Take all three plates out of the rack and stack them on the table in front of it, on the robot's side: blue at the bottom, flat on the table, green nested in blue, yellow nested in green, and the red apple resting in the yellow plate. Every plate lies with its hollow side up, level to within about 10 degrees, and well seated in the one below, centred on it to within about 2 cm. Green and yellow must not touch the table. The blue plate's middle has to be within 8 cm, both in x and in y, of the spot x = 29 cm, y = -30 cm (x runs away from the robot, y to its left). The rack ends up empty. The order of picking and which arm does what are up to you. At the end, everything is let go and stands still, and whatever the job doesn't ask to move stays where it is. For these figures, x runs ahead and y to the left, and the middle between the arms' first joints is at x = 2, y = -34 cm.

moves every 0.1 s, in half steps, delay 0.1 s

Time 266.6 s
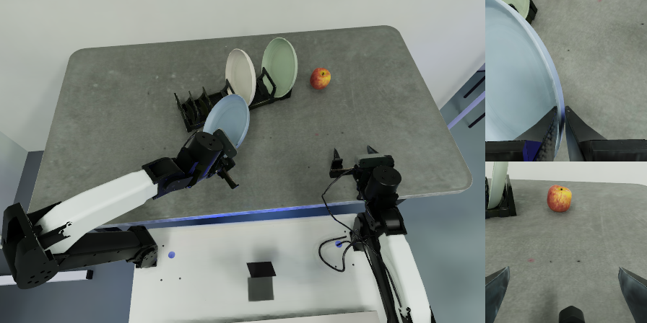C562 R577683357492530595600500509094 L489670348542567561553537424006

L488536467508524535495
L486538473508524535495
L483538477508524535495
L485540481508524535495
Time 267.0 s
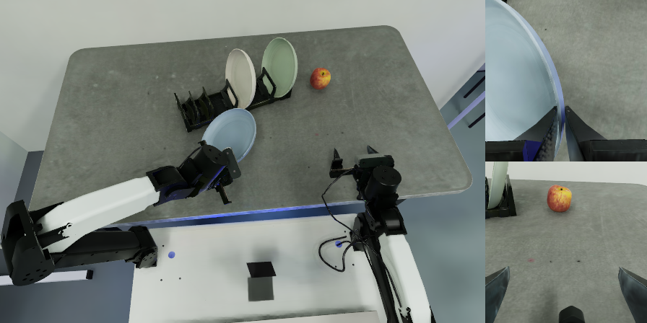C562 R577683357492530595600500509094 L487677342537573557531549418006

L485542483508526537495
L483544489508526537495
L483544491508526535495
L484542495508524533495
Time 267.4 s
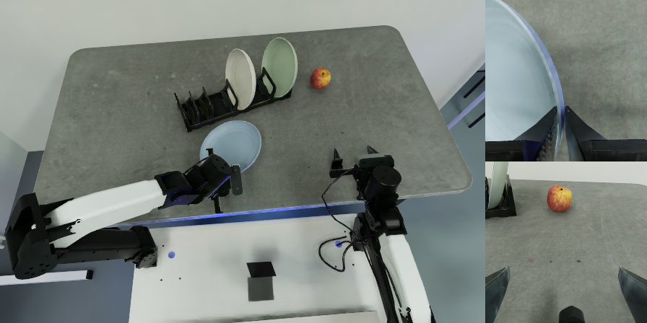C562 R577683357492530595600500509094 L484688338528579554501556417006

L490534499508520527495
L492524503507516520495
L494520504505514516495
L494516504505510514495
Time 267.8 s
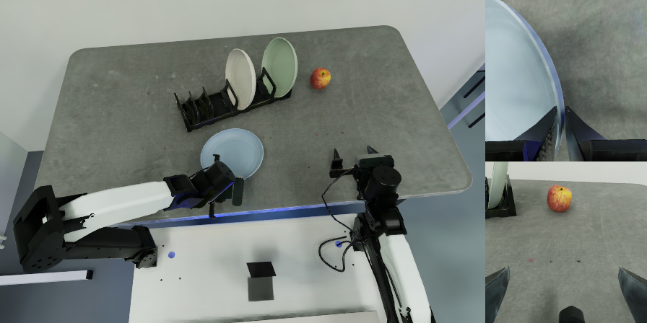C562 R577683357492530595600500509094 L483694338522582553483557420006

L494514504505508512495
L496512504505508510495
L496510504503506508495
L496510504503506508495
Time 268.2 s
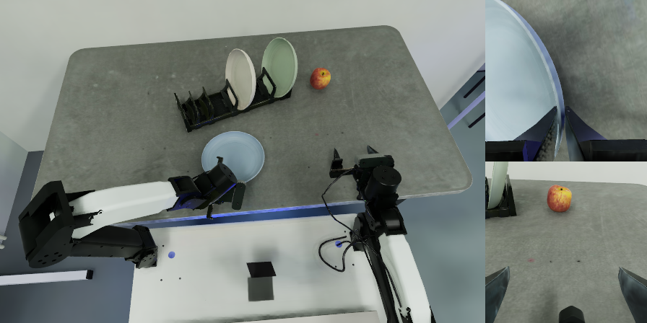C562 R577683357492530595600500509094 L482697338519583553474556422006

L496510504503506508495
L496506502504504506495
hold
hold
